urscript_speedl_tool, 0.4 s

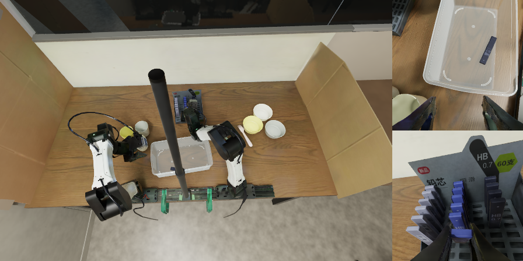R -51 892 637, -21 35 91, 97 21 14, 18. L -256 821 339, 61 76 23, 32 3 -95, 50. Camera 1007, 0 88 48, 100 0 0

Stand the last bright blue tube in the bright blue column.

speedl(in_tool([-0.013, 0.004, 0.001, 0.00, 0.00, 0.00]), a=5) # right
rq_move(244) # right
speedl(in_tool([-0.001, 0.002, 0.000, 0.00, 0.00, -0.01]), a=5) # left
rq_move(116) # left
